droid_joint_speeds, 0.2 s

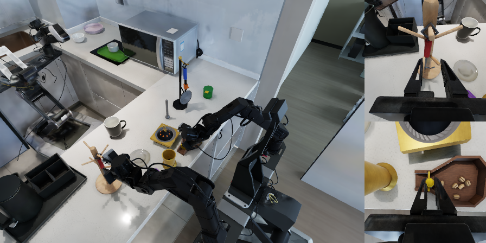R joints 51 137 -102 28 -25 45, 372 21 48, 56 4 -83, 0 -100 -5, 14. L joints 12 105 -60 -22 -12 7, 477 401 215, 91 -1 -41, -3 -100 -5, 35. Camera -49 611 996, 41 -55 -73, -80 -60 1

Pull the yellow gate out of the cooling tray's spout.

[0.01, -0.05, -0.17, 0.22, 0.00, 0.01, 1.00, 0.00, -0.03, 0.01, 0.02, 0.00, 0.00, 0.64]
